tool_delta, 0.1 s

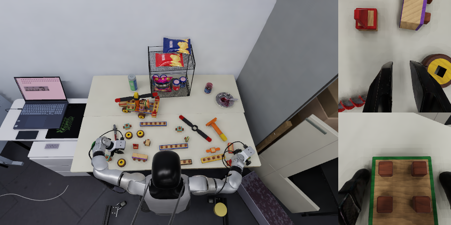R 513 1154 386, 60 72 36, 51 0 -86, 76. L -274 1109 400, 50 87 0, 1 0 -100, 19. Camera 1169, 1 85 53, 100 -2 0

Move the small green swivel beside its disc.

R503497499501501500501 L500500500500500500501
